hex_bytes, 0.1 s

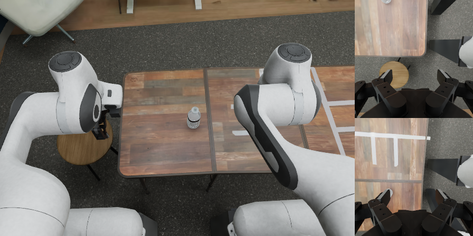R 251 775 358, 2 100 -2, 7 -2 -100, 85. L -245 770 340, 0 100 -1, 5 -1 -100, 85. Camera 1199, -1 91 42, 100 1 0

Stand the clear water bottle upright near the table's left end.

7EE79789D7FE764801003800800800800800800003
